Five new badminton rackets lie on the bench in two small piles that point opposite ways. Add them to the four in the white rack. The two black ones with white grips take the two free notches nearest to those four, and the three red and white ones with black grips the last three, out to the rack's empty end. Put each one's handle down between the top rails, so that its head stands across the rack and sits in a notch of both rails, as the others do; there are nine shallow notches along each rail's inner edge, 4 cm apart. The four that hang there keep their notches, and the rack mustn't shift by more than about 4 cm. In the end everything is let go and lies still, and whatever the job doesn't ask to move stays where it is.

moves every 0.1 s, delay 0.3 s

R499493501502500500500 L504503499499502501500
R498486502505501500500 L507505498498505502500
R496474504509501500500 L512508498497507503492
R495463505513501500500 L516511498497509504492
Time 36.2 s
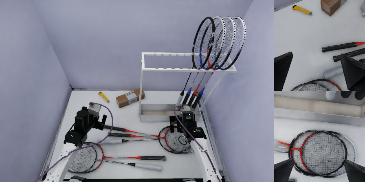C552 R572734364501572569599492507095 L444723373524544587593516467095

R493449506518501500500 L523514497496512505490
R494439507521502501500 L526514496496515505495
R493436508523502501500 L528516495495516505493
R494436509523503501500 L529516495495517505500
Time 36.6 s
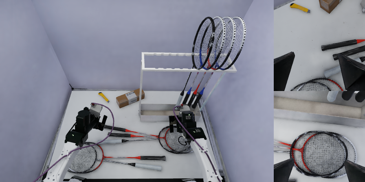C552 R570730364500569573599492508095 L447725373526547584591517462086

R494437509523503501500 L531516494495517505493
R494436509523503502500 L531515494495517505500
R494434509524503502495 L531513494496517505493
R494432508524503503495 L530512495496517505500
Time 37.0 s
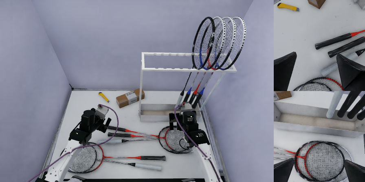C552 R567714365499554584599490507095 L455732371535555576583519447077

R494431507524503503495 L531510495497518504493
R495430506525503503500 L531508496497518504500
R495431504525503503500 L532506496498518503493
R496431502524503503500 L532505496498518503500
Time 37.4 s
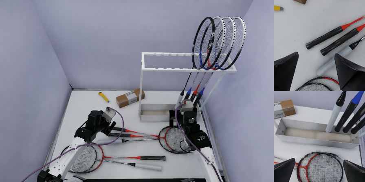C552 R565702366499542591599490506090 L461739369541561567574520436071

R496429502524503503500 L532506495498518503493
R497428501525503504500 L532506495498517503500
R497429500524503503500 L532507494497517503493
R497431499524503503500 L532507494497517503500
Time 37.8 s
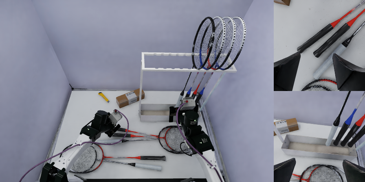C552 R562688367498526597599491505089 L469744367547567557563520425063

R497430498524503503500 L531508494497518502493
R497430498524503503500 L530508493497518502495
R497432498523503503500 L530509492497518502493
R497433498522503503500 L531509492497518502500
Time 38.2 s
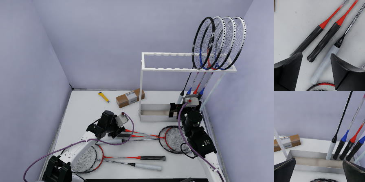C552 R559670367497506600600492503089 L477750365552572546549519415054

R496434497522503504495 L532509491497518502493
R496435495522503504495 L531510491497517502495
R497436494522503504500 L531510491497517501493
R498435492521503504500 L530510491497517501500
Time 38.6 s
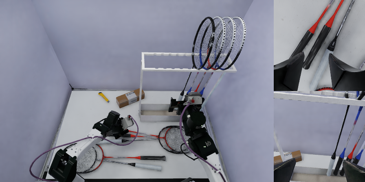C552 R557657367497491600600493502087 L483755363554576536537517409047

R501449493517503504500 L523504493498513500500
R501453493516503504500 L521502493498512500500
R501459493514503503500 L519500494498510499500
R499459493514502503500 L520500494498510499500
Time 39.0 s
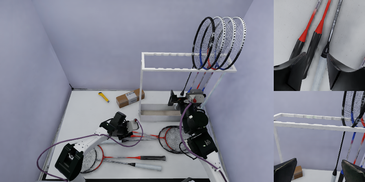C552 R554642366498475597600495501084 L490761361555579526524515404041

R500465493512502503500 L516500495498508499500
R501469493510502503500 L515499494498508499492
R501472493509502503500 L514498495498507498492
R501472493509501503500 L515498495498507498494
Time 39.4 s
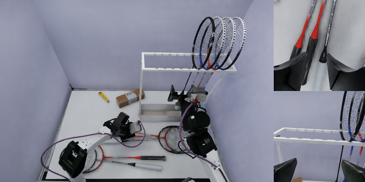C552 R553635366498466594600496500084 L493763360555581522518514403041

R501475494508501503500 L514498495498507498500
R501477494508501502500 L513498495498506498500
R500478494508501502500 L513497495498506498500
R499479494507501502500 L514497495498506498500
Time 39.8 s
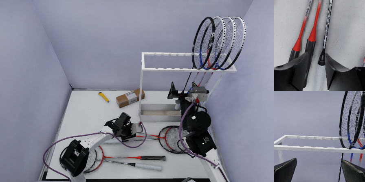C552 R552630365499461592600498500084 L495764359555581519514513402033

R499479494507500502500 L515498495498506498500
R500482495506501502500 L513497495498505498500
R501485495505501502500 L511496495499505498500
R502488495504501502500 L509494496499504498500
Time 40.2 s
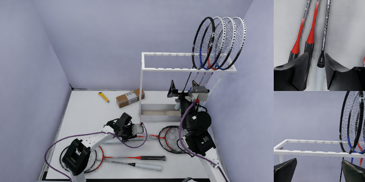C552 R551627365499458591600498500084 L496765359555582517512513402033

R502489495504501502500 L509494497499504497500
R503489495504501502500 L509494497499504497500
R503489495504501502500 L509494497499504497500
R502491496503501502500 L508494497499503498500
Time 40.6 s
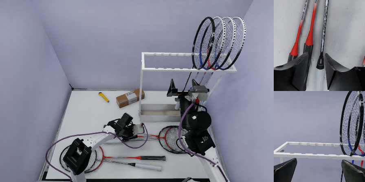C552 R551626365499457590600498500084 L497766358555582517511512401033

R501493497 L505497497
R501496498 L502500497
L499502498
R500502501 L499502500
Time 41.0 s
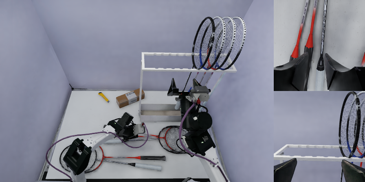C552 R551623364501454589600500499084 L499764358557581515509512401033

R499502501
R499502501
R499502501
R499502501
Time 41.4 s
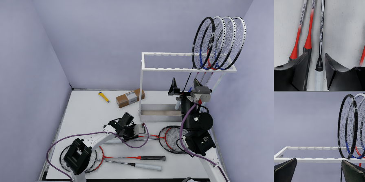C552 R552623363502454589600501498084 L499764357557581513508511401033

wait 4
L503504499499501501500
L507508498499502501500
L513516497497504503500
L517522495496505504500
L515528496495505505500
L509529496494503505500
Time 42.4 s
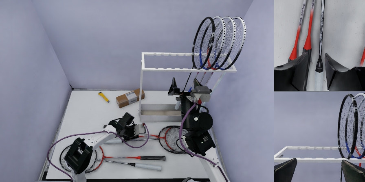C552 R552623364502454589600501498084 L500766357556582512507509401033

L503525497495502504500
L501520498496501503500
L501515499497501503500
L502512499498501502500
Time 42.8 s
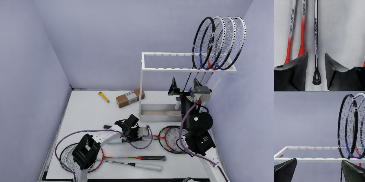C552 R552623364502454589600500498084 L504777356551586504503503400033

L502511500498501502500
L500510498
L501510498498501502500
L501509498
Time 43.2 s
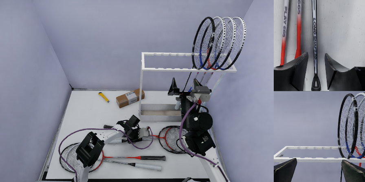C552 R552623364502454589600500498084 L504780356550587502503501400033

L501507500498500501491
L501504500499500501491
L500504500499500501487
L499504499499500501493
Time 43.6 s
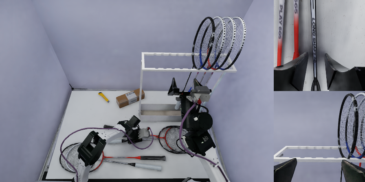C552 R552623364502454589600500498084 L504782356549587501503500400030

L499504499499500501490
L499504499499500501494
L499504500499500501484
L498504500499500501488
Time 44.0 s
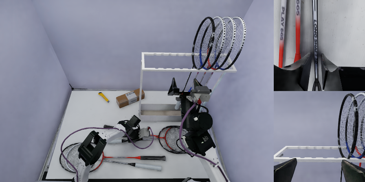C552 R552623364502454589600500498084 L504782357549587501503500400017

L498504500499500501494
L498504499499500501494
L498504499499500501494
L498504499
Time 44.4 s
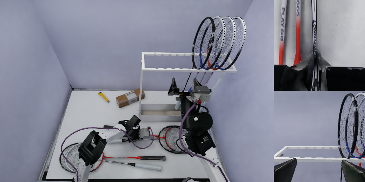C552 R552623364502454589600500498084 L504782357549587501503499400007

L498504499
L498504499
L498504498
L498504498
L498504498
L498504498
L498504498
L498504498
L498503498
L498503498
L498503498
L498504498
R501499498501499501500 L496499496498500502494
R502498496502498501500 L494495493497500503494
R504498494503498502490 L493486492497500503494
R507495490505498503490 L492477491496500503494
R510492485507497505487 L492463491497500503494
R512489482509497507493 L494451494498499502494
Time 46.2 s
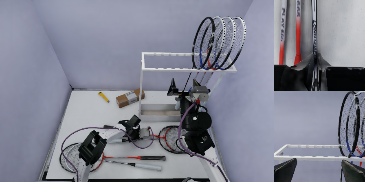C552 R551625365501456590600499499081 L504782357548588500502499400007

R514488481511497508489 L500439498501499499494
R515488480512497508493 L504431503504499496494
R512488484510497507500 L505439505505499494494
R511488482511497507494 L507435505507499491494
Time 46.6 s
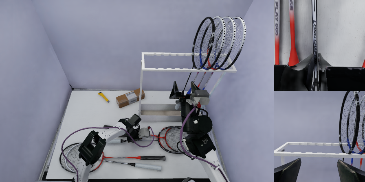C552 R553627361500453588600501501064 L502776354543590494502492400007

R511489480512498507494 L508430504508499488494
R509495478512498506500 L512419505510499484494
R508492481511498505500 L513424506511499484494
R508489479512498505500 L515421505511499482494
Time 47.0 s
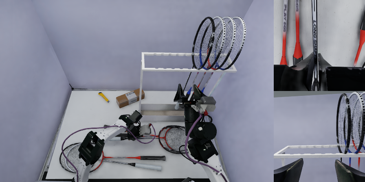C552 R555628358500448586600505502056 L503771355543590494502492400007

R505490477513498505500 L515421504511499481494
R502495476513498505500 L516418504511499479494
R501493480510499503500 L513426503510499481494
R503490480511500504500 L513421503511498479494
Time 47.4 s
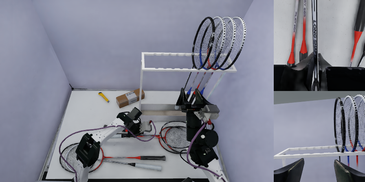C552 R557629353502442582600509504056 L506759357550587499501498400007

R504491479511501504500 L513418504512498477494
R503495484508501503500 L511426505511498480494
R503494482508501503500 L513419507512498477494
R506491487506502504500 L512428508512498480494
